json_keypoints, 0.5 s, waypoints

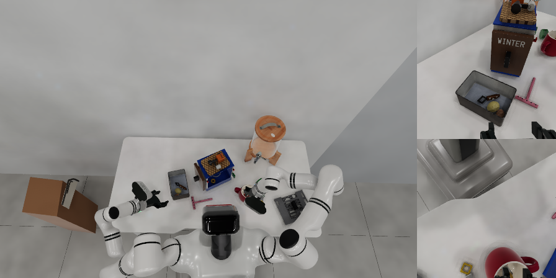R 288 -173 147, 13 12 -98, 57 80 17, 23. L 285 268 160, 42 -49 -77, -76 -66 0, 62. Camera -93 44 1396, 50 -1 -87, -3 -100 0
{"right": {"points": [273.0, -187.1, 265.3, 276.0, -190.0, 143.4, 300.7, -155.0, 150.9]}, "left": {"points": [235.1, 326.3, 252.0, 254.4, 241.1, 160.1, 316.4, 294.8, 159.9]}}

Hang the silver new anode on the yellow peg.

{"right": {"points": [277.8, -268.3, 185.1, 302.4, -294.8, 68.6, 311.5, -252.2, 69.0]}}
